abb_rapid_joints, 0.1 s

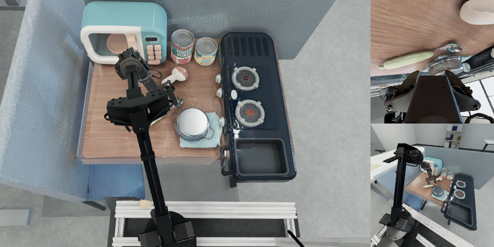R joints 14 43 -14 -23 103 -10, 325 12 53, -57 -55 -61, 53 -81 24, 44. Camera -3 -3 732, 38 -5 -92, -1 -100 5
MoveAbsJ [13.6,43.1,-13.7,-23.2,103.5,-10.3], vmax, fine, tool0;
g_MoveTo 44.3;

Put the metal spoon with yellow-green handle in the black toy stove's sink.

MoveAbsJ [11.9,40.9,-12.3,-19.2,101.6,-3.6], vmax, fine, tool0;
g_MoveTo 45.3;
